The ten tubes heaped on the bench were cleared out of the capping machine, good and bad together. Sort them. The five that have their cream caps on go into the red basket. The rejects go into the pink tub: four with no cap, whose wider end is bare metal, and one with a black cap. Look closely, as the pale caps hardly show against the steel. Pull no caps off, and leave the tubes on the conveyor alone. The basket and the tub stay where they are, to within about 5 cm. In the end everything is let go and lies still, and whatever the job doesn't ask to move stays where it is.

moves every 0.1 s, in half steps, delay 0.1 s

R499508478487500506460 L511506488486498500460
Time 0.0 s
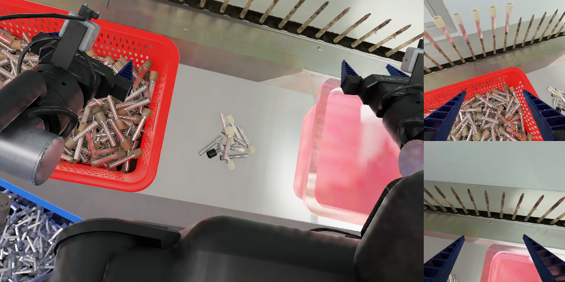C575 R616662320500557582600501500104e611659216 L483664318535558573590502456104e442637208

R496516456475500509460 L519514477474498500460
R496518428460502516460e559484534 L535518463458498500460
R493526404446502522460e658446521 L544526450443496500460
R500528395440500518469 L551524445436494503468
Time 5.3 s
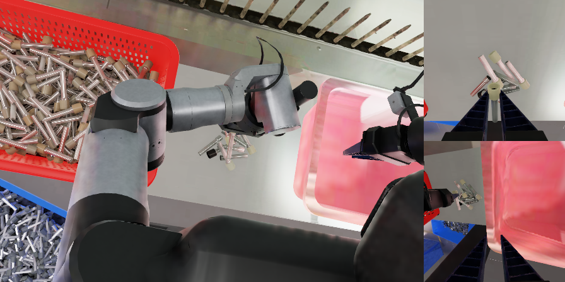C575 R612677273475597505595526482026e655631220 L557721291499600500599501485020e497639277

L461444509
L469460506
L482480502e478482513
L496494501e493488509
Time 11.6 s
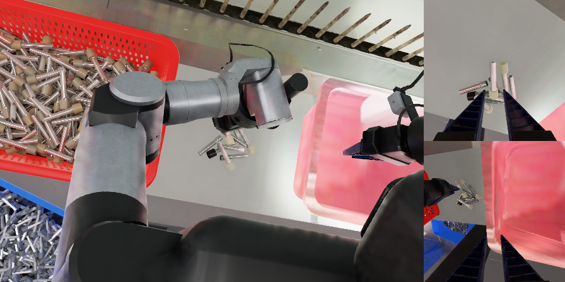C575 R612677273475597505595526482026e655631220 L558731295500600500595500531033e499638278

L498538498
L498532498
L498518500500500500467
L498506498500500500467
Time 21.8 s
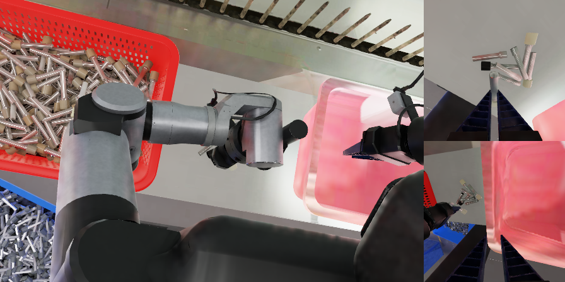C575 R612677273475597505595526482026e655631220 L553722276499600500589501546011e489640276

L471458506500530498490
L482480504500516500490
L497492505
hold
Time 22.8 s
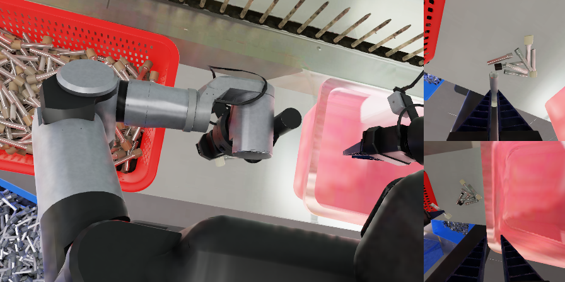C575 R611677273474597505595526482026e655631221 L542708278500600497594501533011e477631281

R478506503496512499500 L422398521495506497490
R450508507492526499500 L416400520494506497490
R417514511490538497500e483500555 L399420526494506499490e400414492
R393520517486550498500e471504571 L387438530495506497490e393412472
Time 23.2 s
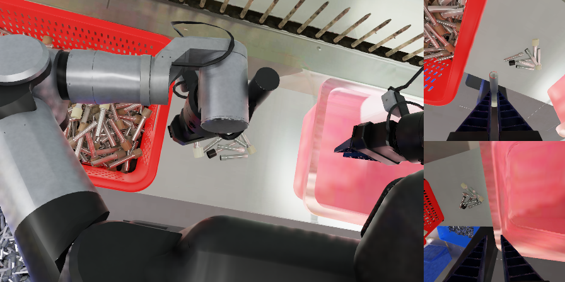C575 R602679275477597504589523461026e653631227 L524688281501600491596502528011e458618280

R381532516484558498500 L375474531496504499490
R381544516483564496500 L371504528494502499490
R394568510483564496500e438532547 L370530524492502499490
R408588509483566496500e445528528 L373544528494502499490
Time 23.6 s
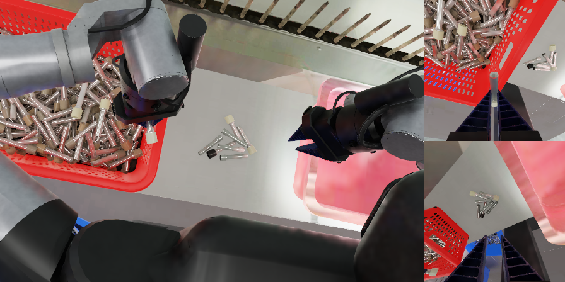C575 R580686279481598504565516426026e641638238 L501686287502599487597501523011e441606272

R432610505483566496500 L376560523494500499490
R442620502485564496500 L380568523494500499490
R455622496485562496500 L382572520494500501490e486520470
R457618498488558498500 L382574522494498501490e493532479
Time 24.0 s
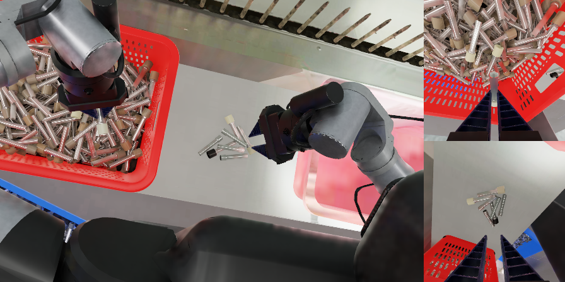C575 R563709282485599502517505402026e626647239 L473700292503598482598500519011e434604263

R471596498490546497500 L403564517494498499490
R481572495492534497500 L419552515
R496540499498516498500 L443538512498500500490
R505520495e515492508 L458528506
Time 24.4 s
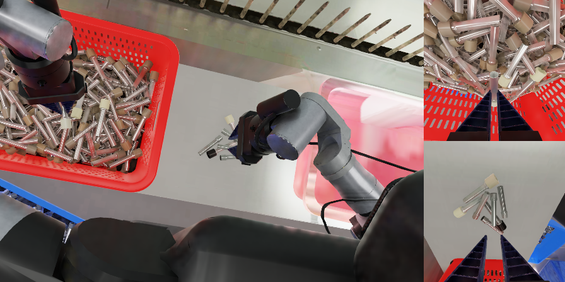C575 R557722283487599500492499400026e617652237 L457710295504598480598500519011e433608261

R510510499e521490509 L480514503
R512508500 L492506501
R510508499
R510508499
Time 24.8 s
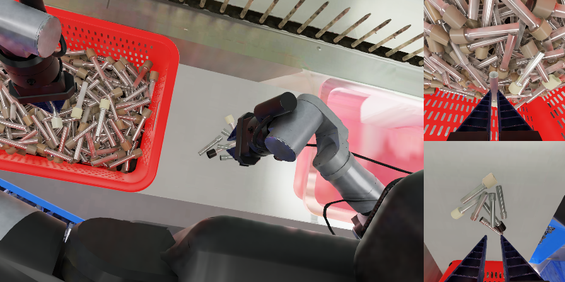C575 R558724282488599501492500400026e618651237 L453713296503598479598501519011e434610261

R504504499
hold
hold
hold
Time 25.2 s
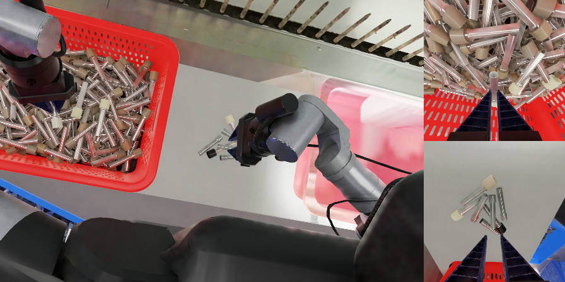C575 R558724282487599501492500400026e619651238 L453713296504598479598500519011e434610261

hold
hold
R498524502 L500500500500500500520
R497546505 L500500500500500500520
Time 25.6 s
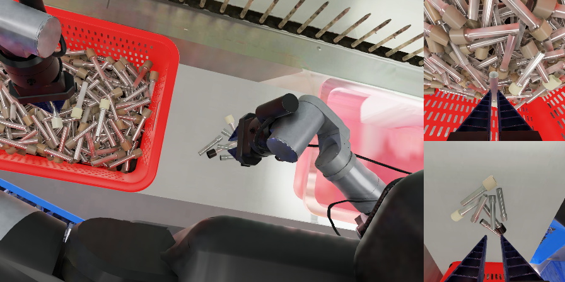C575 R558726283487599501492500400026e618651237 L453713296504598479598500519015e434610261

R498548500 L500500500500500500515
R500540498
R498534498 L504480499
R498532498 L506460499
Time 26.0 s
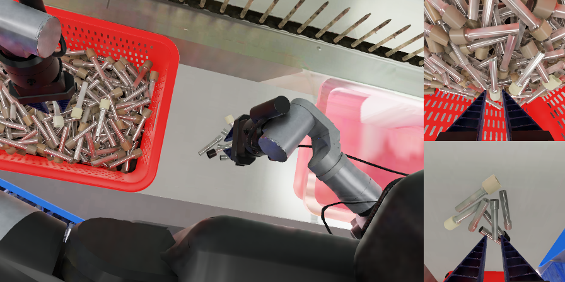C575 R557734283487599501491500400026e616652237 L454712296504598479598500519030e434609261

R499518496498500498474 L526436498
R501506496498500498474 L550424495
R500502500500500500488e510492511 L583426491
R500500500500500500489e512490513 L603432484
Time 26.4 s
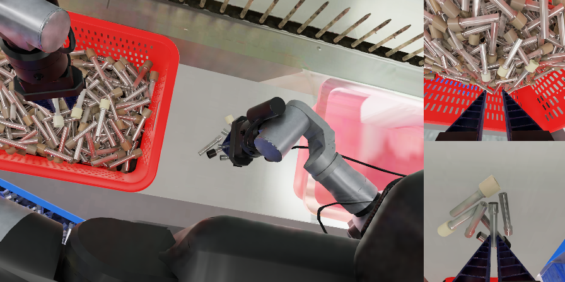C575 R556736283487599500491499400011e615652238 L464699294504598479598501521030e433603262

R504486499502500498489 L607438483
R500472500 L603444486
R498452502 L583456489e519520524
R500440502500498502490 L559466492e517518520
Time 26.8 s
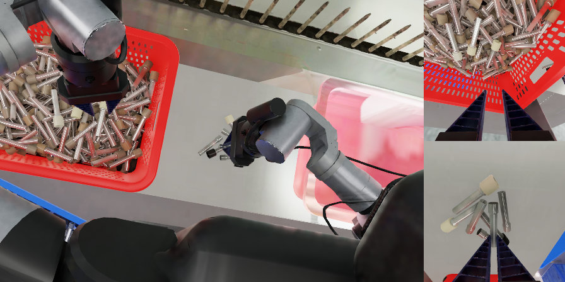C575 R557731282489599500491499400011e618650239 L484687291504598479598501519030e435602266

R516428500502480498490 L528484496
R538426495503466492490 L508494501
R538440497505466491490
R532458496503470492490
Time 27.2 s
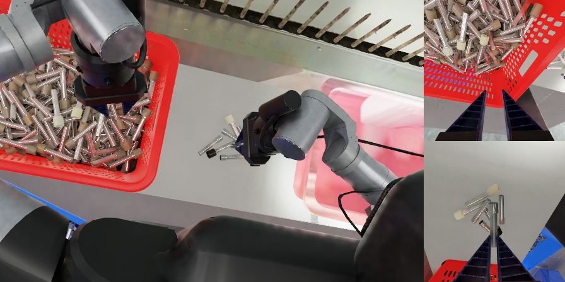C575 R563718282493600500510501401011e623647242 L488685290504598479598500519030e437604267

R518480496499484496490
R502494500
hold
hold
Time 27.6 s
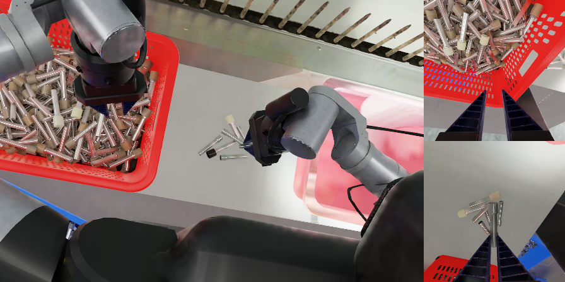C575 R566715281495600500517501402011e626645244 L488685290504598479598500519030e437604267

hold
R512476496500498500490
R527456494500496498490
R542420496502490500490
R553398493502488500490
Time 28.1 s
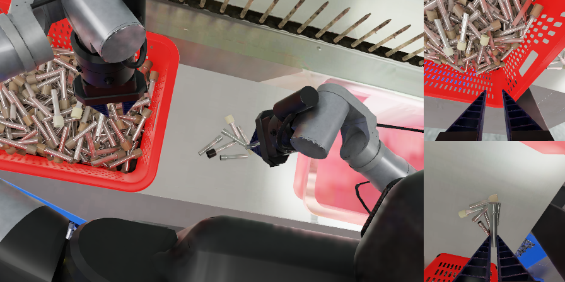C575 R571706280496600498521499402011e632640245 L488685291504598479598500519030e437604267

R572394492504486497490e577428516
R583400489504486497490e588414506
R606424490504486497490
R617446484502484498490
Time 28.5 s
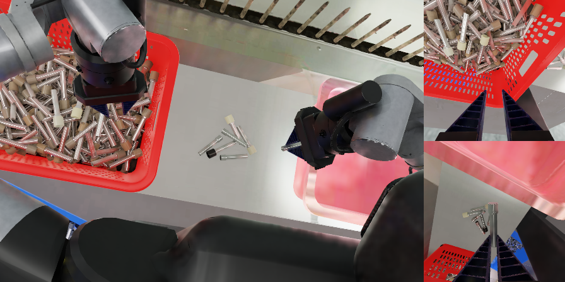C575 R589687277497600500532500405011e647627242 L488685291504598479598500519030e437604267

R626482479500488498490
R626508479502488498490e577426413
R614552476500490498490e553448418
R600584478498492498490
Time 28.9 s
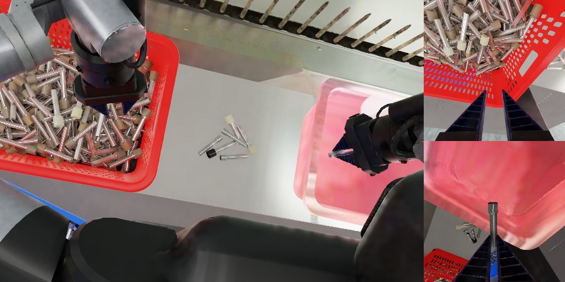C575 R612686274498600501541502409011e661616230 L488685291504598479598500519030e437604267

R573612476496496499490
R554624482498498498490
R538630483496496499490
R538632485496496499490
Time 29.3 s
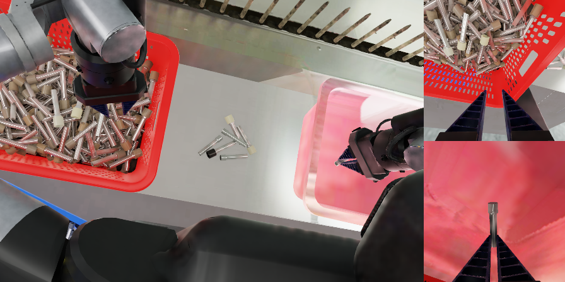C575 R627713272500600501547501412011e661621220 L488685291504598479598500519030e437604267

R530612486e472556488
R528590486498500498490e472548490
R517564494
R513546494
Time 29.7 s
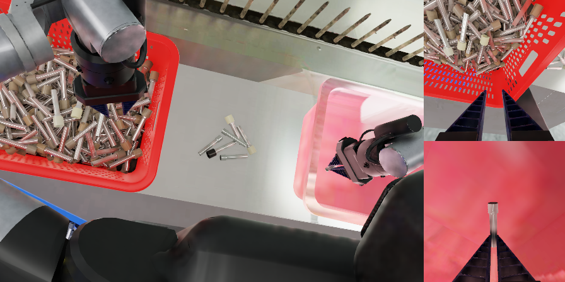C575 R632732270500600500548500412012e657629219 L488685291504598479598500519030e437604267

R507524495
R503508495
hold
hold
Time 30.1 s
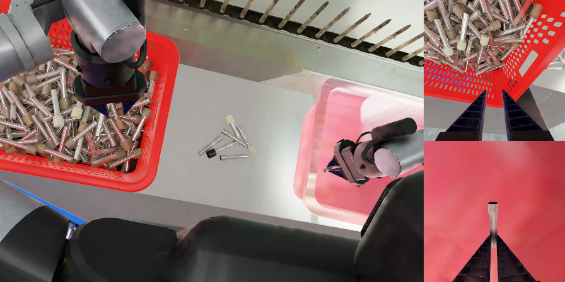C575 R633735270500600500548500412012e655631219 L488685291504598479598500519030e437604267

R500502498500498500519
R500502498500498500519
R500500500500500500514
hold
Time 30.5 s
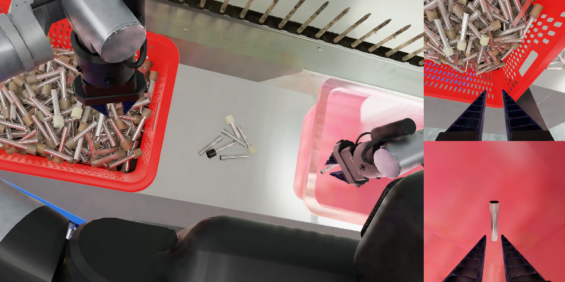C575 R633735270500600500549500413029e656631219 L488685291504598479598500519030e437604267

hold
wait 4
R500478500
R500458500
R498424502500504500500
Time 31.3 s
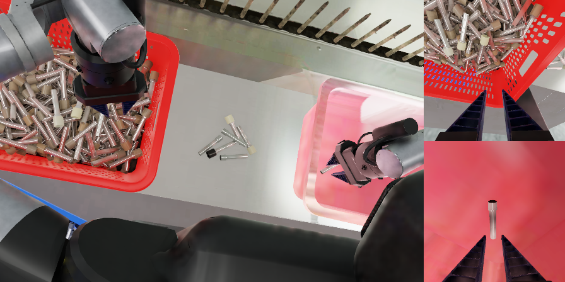C575 R633731269500600499548499412029e658628218 L488685291504598479598500519030e437604267

R496400503
R497380506502502502500
R495368507502504502500
R497364506502504500500e525442491
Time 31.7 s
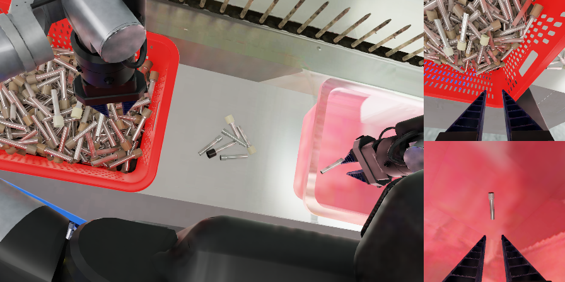C575 R633711269500600498545498411029e663619217 L488685291504598479598500519030e437604267

R497364506504502499500e519444491
R463382509504506499500
R431400512502508500500
R393442515502506502500
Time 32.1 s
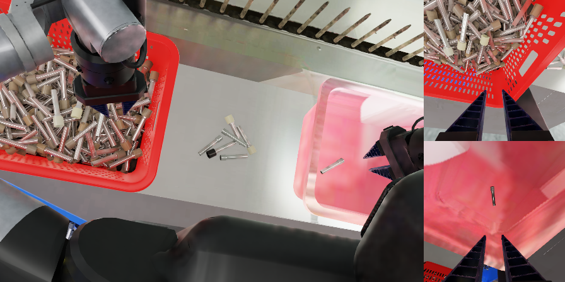C575 R626683270500600498539498408029e664611221 L488685291504598479598500519030e437604267

R373480519502508500500
R362498513500506500500
R365496517502506500500e438532603
R367498514502508502500e430518605
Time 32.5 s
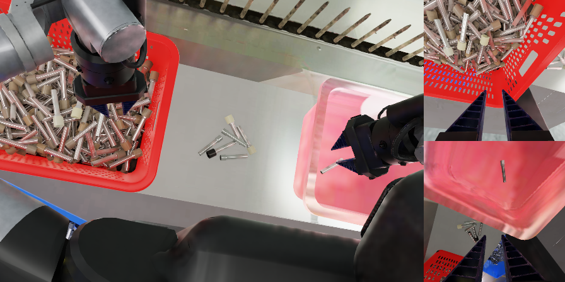C575 R599680273500600499530499405029e654620239 L488685291504598479598500519030e437604267

R369498514502506500500
R369504514500508500500
R369510514500510500500
R404556509500512500500e425516545
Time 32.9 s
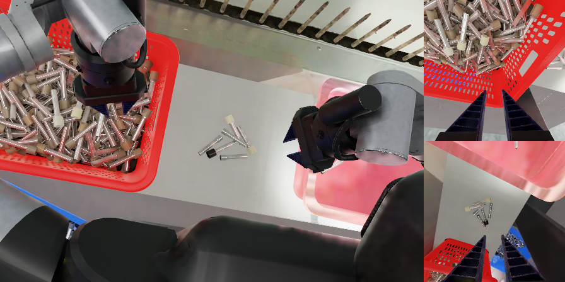C575 R575681276500600500524500403029e639625254 L488685291504598479598500519030e437604267

R436598507500512500500e454520514
R476624499497512496500
R493632495498510498500
R503632492498510498500
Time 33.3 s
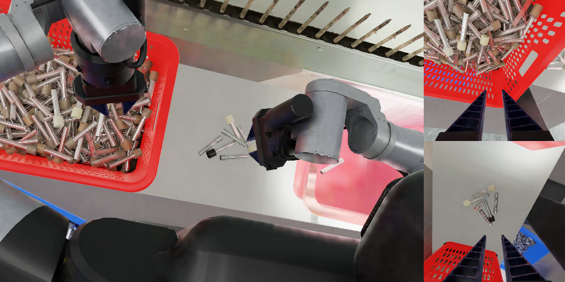C575 R563704278500600501514501401029e628632257 L488685291504598479598500519030e437604267

R503626492498512498500
R503598494498510498500
R503574494498506500500
R500536498
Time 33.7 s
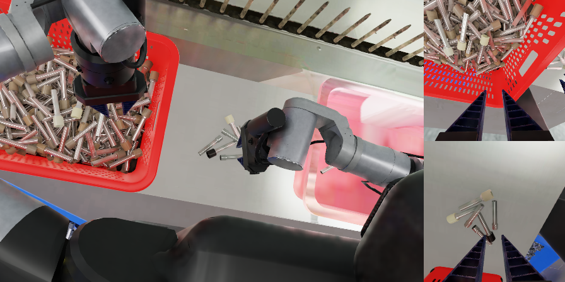C575 R563724277500600500508500400029e626639252 L488685291504598479598500519030e437604267

R501512496e494512489
Re495508493
hold
hold
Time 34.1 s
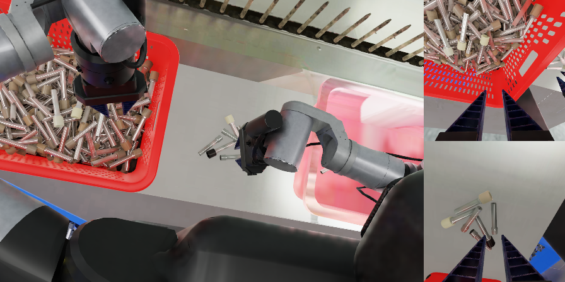C575 R563727277500600500508500400029e625641250 L488685291504598479598500519030e437604267

hold
R500524500
R500550498
R503554494
R503546495
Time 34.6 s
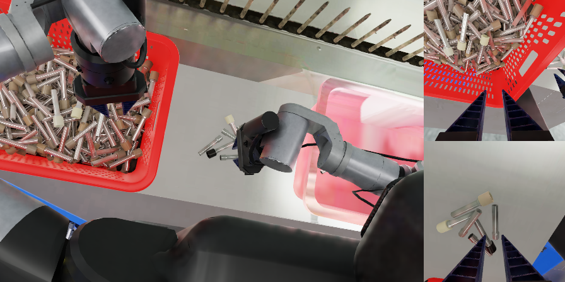C575 R563734277499600500508500400029e623643248 L488685291504598479598500519030e437604267

R502538498
R502534498
R502520498498498498470
R502506498498500498470
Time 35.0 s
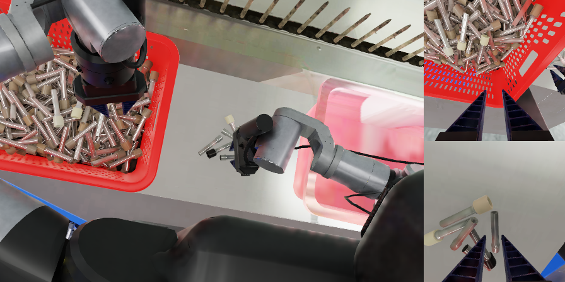C575 R563740277500600500508500400015e620645247 L488685291504598479598500519030e437604267

R498500498500500500485e497506494
R498500498500500500489
R498500498500500500489
R500500498500500500489
